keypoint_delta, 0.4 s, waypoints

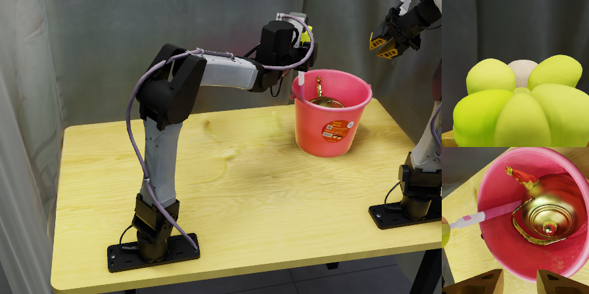R 386 552 1112, -53 77 34, 78 61 -16, 19. L 201 556 1136, 48 11 87, 88 -7 -47, 43. Camera 852, 0 61 79, 100 0 0

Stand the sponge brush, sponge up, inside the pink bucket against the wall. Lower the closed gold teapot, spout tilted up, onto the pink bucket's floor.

R500500500496497500503502499 L502537501464510519539503478
